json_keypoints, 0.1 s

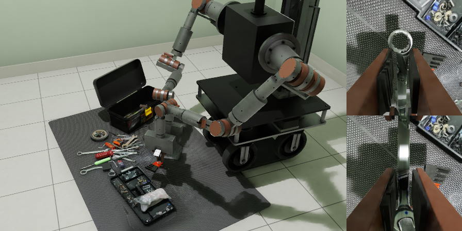R 404 5 154, 20 24 -95, 77 -64 0, 12. L 447 56 152, 1 0 -100, 77 -64 1, 13. Camera 871 1412 1381, -28 -78 -56, -94 34 0
{"right": {"points": [379.9, -23.8, 267.6, 392.1, 14.7, 153.5, 416.4, -5.6, 153.6]}, "left": {"points": [445.6, 56.2, 272.0, 459.4, 45.7, 152.1, 434.2, 66.7, 151.8]}}

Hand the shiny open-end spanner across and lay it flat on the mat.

{"right": {"points": [379.7, -23.6, 267.6, 386.4, 19.6, 153.6, 421.6, -9.9, 153.7]}, "left": {"points": [445.5, 56.2, 273.0, 454.5, 49.9, 153.0, 439.1, 62.7, 152.9]}}
